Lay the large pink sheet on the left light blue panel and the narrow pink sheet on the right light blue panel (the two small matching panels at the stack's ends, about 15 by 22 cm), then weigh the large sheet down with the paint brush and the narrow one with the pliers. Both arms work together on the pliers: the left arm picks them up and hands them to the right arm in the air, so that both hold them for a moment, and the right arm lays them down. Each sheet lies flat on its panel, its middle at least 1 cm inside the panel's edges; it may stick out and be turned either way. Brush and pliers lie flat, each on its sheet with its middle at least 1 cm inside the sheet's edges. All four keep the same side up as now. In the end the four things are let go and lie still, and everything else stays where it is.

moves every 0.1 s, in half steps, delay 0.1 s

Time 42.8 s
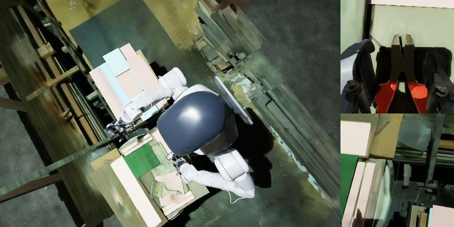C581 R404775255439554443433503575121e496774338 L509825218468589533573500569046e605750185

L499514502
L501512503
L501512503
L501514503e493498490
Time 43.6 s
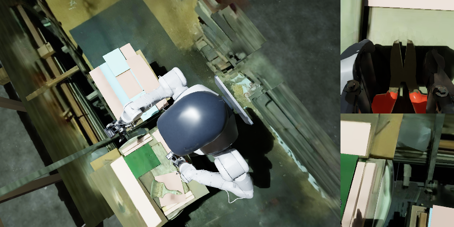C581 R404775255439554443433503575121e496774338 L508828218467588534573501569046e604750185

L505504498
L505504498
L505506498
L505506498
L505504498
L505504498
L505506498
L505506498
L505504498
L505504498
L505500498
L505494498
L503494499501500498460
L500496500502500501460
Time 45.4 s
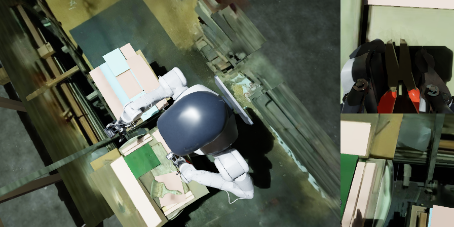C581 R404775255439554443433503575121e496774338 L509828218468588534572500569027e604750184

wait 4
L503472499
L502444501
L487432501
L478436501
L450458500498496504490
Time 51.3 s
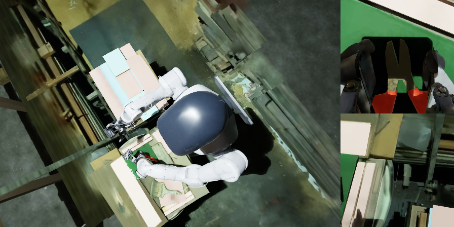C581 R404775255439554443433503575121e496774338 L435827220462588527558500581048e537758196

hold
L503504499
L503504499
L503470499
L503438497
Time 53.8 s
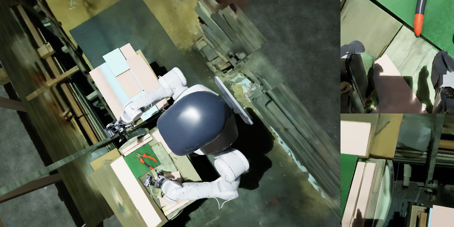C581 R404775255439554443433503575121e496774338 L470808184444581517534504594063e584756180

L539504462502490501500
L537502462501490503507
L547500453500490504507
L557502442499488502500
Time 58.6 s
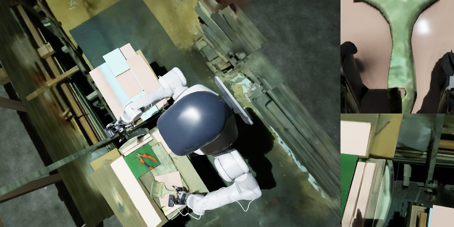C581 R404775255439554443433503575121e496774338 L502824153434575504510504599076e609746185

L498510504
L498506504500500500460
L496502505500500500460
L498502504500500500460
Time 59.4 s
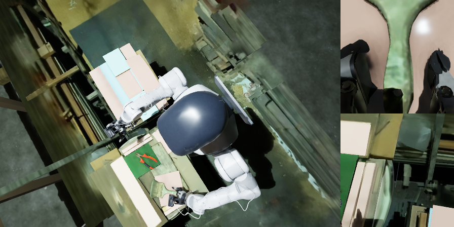C581 R404775255439554443433503575121e496774338 L502825153433574504510504599056e609747185

L500504504
L500504504
L500504504
L500504504
L500504504
L500504504
L500504504
L500504504
L500504504
L500504504
L500504504
L500504504
R521508478503494499485 L500488504
R541516457505488498485 L500472504
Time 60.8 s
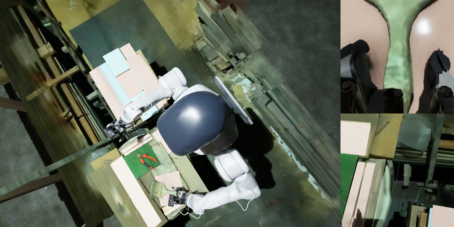C581 R404775254439555443433503574118e496774338 L502825153433574504510504599056e609747185

R552518447503484497491 L498460499
R533512465501490498500 L494466493
R533514465503490497484 L497468492
R545518454505486498484 L499462493
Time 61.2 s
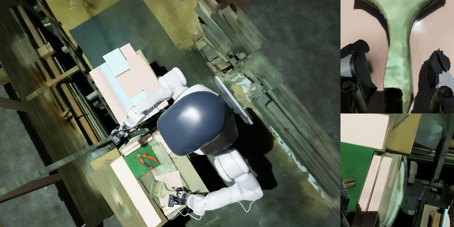C581 R412779246445557439427502568103e497774336 L503820154434575505511503599056e611745184

R552518447505484498491 L498454490
R535512465503490497500 L497466492
R534510463503490497484 L501466483
R543514453505486498484 L506458476
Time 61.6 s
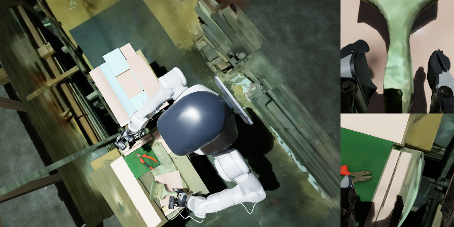C581 R421782238451560437421501562088e497775334 L503813153434575505510503599056e613742183

R552518447503484497491 L507450470
R533512465503490499500 L504466482
R534512463503488499485 L508466477
R543516453503486497485 L513458471
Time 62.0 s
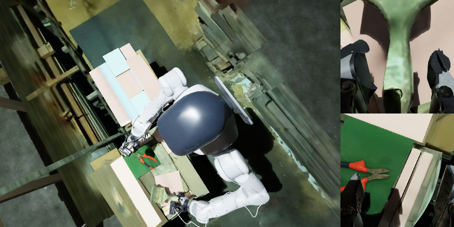C581 R429785230458562434416500554073e496775331 L505807149433574504510503599056e615738181

R550520448503484497491 L513450460
R533512465503490499500 L509466475
R532514464503490499486 L510466474
R540520454503486499486 L513458471
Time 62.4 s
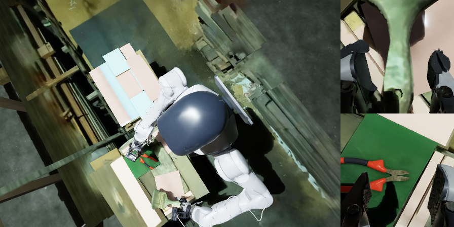C581 R437789221464565433412500547059e496776327 L508800143433574504510503599056e616734179

R548522447505482498491 L514450458
R531514466503490499500 L510468472
R529514465500490500493 L510466472
R539524456503486499493 L516458470
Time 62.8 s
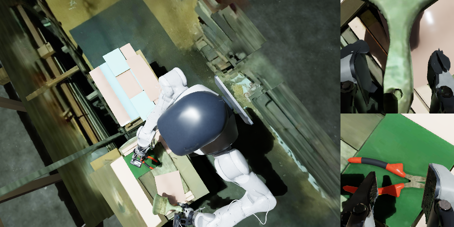C581 R444792213471566431408500538046e495776323 L511792137433574504510503599056e617730177

R548526447503482497500 L516450459
R529514465503488499500 L510468474
R526516466502490501493 L501486487
R536524455502486501493 L499494497
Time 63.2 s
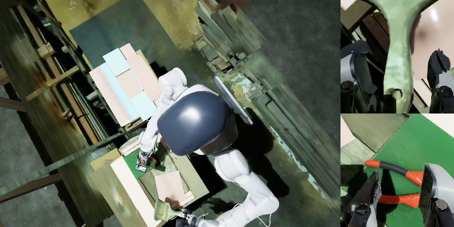C581 R452797205479568430404500529040e494775318 L513786132433574504510504599056e618727176

R543530447503482499500 L498494499
R525518468500490500500 L498494499e501482492
R526518466500490500493 L498494499e502480490
R536526455503484499493 L497496497
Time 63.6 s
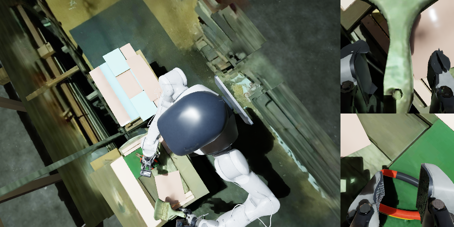C581 R458802197485569429402500520033e493775314 L513786132433574504510503599056e618725175

R540526450503484499500 L497494497
R525516468500490500500 L497494497
R522514475500492500493 L497494497
R520516474502492501493 L497494497
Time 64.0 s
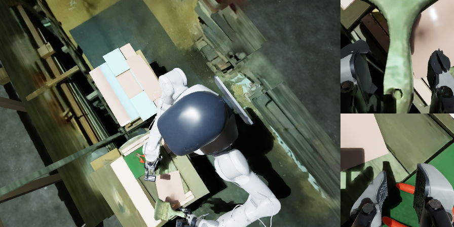C581 R465807189492570429401500511027e492774308 L514786132434575504510503599056e618724175

R521512472502490501500 L497494497
R517508477500492500500 L495494496e500484491
R513506482 L496496498e500482491
R511506485500496500500
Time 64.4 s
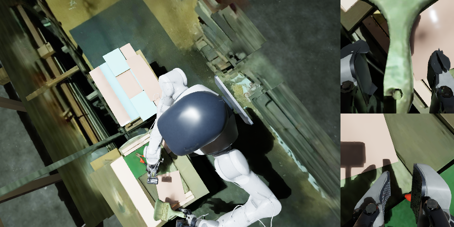C581 R468809185496570429400500506021e492773305 L513785132433574504510504599056e618723174

R509506489
R509504489500496500500 L498496499
R509504489 L496496498
R508502488500496500500
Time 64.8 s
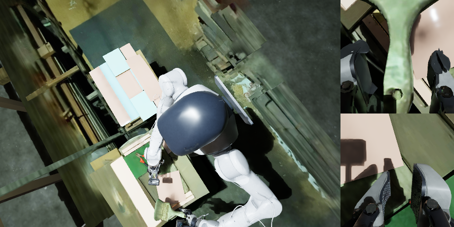C581 R470811183497571429400500504021e492773303 L513786132433574504510504599056e619722174

R507502490
R503500493
R503498497
hold
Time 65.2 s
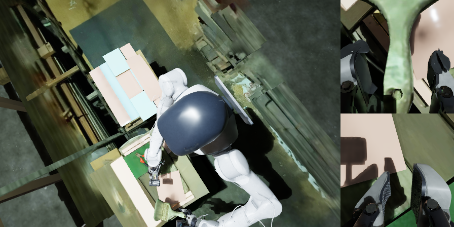C581 R471812181498571429400500502021e491772301 L513785132433574504510504599056e618722174

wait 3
R499514473500498500494
R495526447500496500494
R493530438500496500491
R492530439500496500494
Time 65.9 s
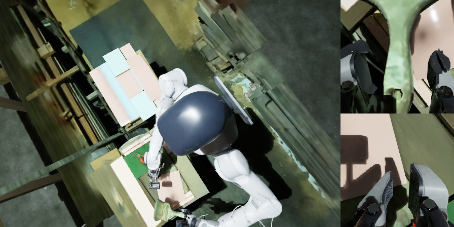C581 R471815175500570429400500501015e490770296 L513785132433574504510504599056e618722174

R494530440502496501494
R492526444502496501500
R495516463e475468458
R494518473500498500495e475472467
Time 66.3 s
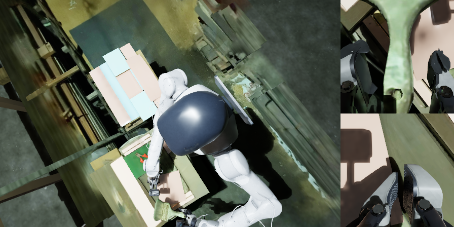C581 R470821163502571429400501498005e487763284 L513785132433574504510504599056e618722174

R494522475
R495520478
R498510486
R498512495
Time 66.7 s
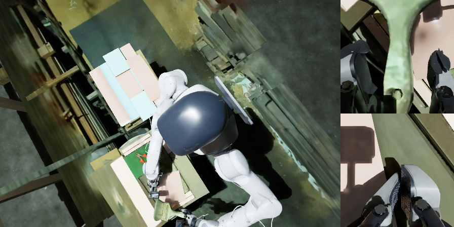C581 R469824158502570429400501497000e484758278 L513785132433574504510504599056e618722174

R499514497
R500514500
R498512499e488490492
R498512499e488488492
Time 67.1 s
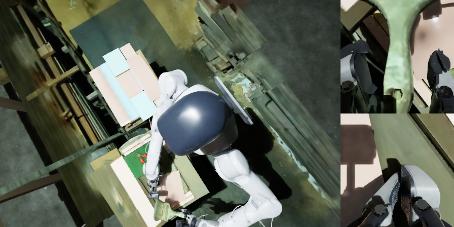C581 R469827158503570429400501498000e484756276 L513785132433574504510504599056e618722174

R492514503
R495514502
R498506499
R499504502
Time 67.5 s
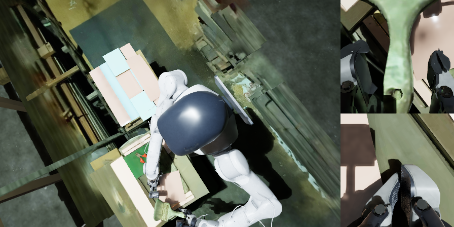C581 R469829158502570429400500497000e483754274 L513785132433574504510504599056e618722174

R501504503
R501504503
R499504502
R499504502
R500504504
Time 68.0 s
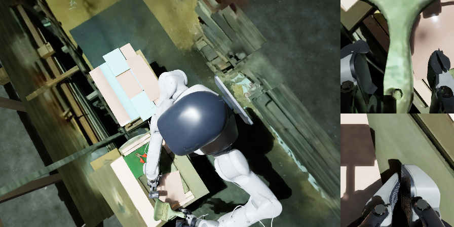C581 R469829157502570429400500497000e483754274 L513785132433574504510504599056e618722174

R500504504
R498504504
R498504504
R498504504
